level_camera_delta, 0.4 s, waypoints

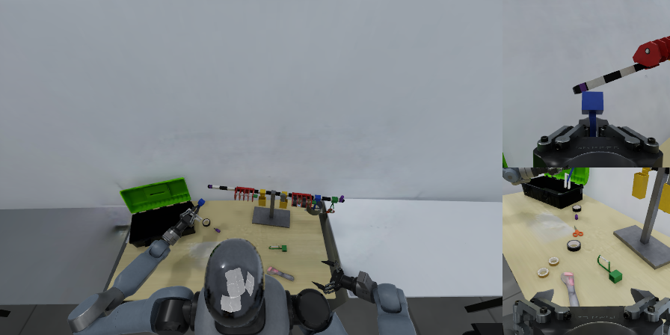R 269 1040 296, -67 57 47, 57 0 82, 103. L -325 1015 644, 57 -9 82, 78 36 -51, 10. Camera 1242, -2 74 68, 100 3 0

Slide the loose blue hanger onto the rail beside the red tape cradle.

R500500500 L494493566520472464490
